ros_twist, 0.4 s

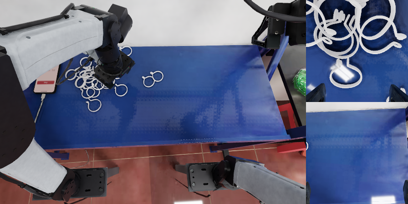R 271 -276 304, 45 0 -89, -2 -100 -1, 98. L 325 89 55, 3 -1 -100, 75 -66 3, 69. Camera 51 -1 556, 34 -5 -94, -4 -100 3

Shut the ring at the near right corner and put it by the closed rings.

right_twist: {linear: {x: 0.000, y: 0.000, z: 0.000}, angular: {x: 0.00, y: 0.00, z: 0.00}}
right_gripper: {position: 0.098}
left_twist: {linear: {x: 0.001, y: -0.001, z: -0.005}, angular: {x: -0.01, y: 0.00, z: 0.01}}
left_gripper: {position: 0.068}
